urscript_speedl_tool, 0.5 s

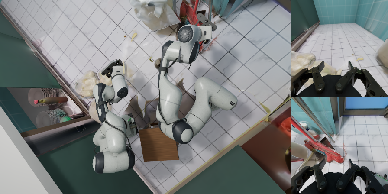R 87 995 357, 28 91 30, 72 1 -70, 85. L -543 1000 209, -50 59 64, 79 1 61, 87. Camera 1289, -27 96 -4, 96 27 0

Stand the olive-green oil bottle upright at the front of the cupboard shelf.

speedl(in_tool([0.001, 0.000, 0.001, 0.00, 0.00, 0.00]), a=5) # right
rq_move(6) # right
speedl(in_tool([-0.121, 0.212, -0.106, -0.48, -0.01, 0.31]), a=5) # left
rq_move(1) # left
